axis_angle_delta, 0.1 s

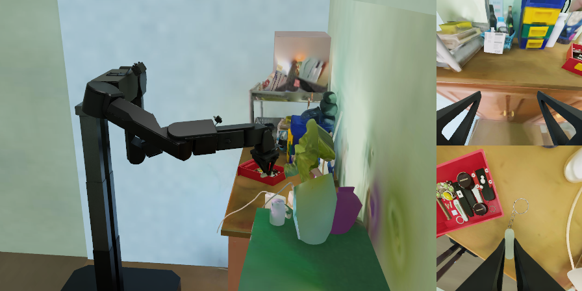R 633 -185 79, 17 14 -98, 62 -78 0, 14. L 450 235 41, 94 2 -35, 3 -100 2, 99. Camera 605 -1768 761, -10 93 -34, 99 10 0

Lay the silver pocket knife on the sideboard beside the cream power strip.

right position: 0.0 -3.5 -0.3; rotation: -0.17 0.19 -0.97 4.0; gripper: 0.0
left position: 0.0 0.0 0.0
